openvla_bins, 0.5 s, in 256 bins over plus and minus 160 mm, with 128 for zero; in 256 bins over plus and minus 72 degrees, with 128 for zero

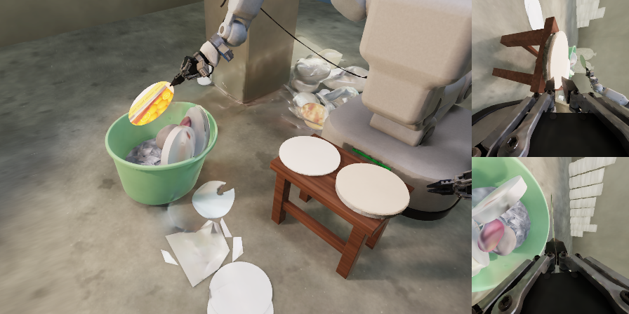R -235 -265 1167, -77 63 3, -45 -51 -73, 2. L 541 87 878, -86 13 49, -40 -78 -49, 15. Camera 698, 0 -76 -65

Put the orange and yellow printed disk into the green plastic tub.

114 169 156 136 138 116 0 128 128 128 128 128 128 39
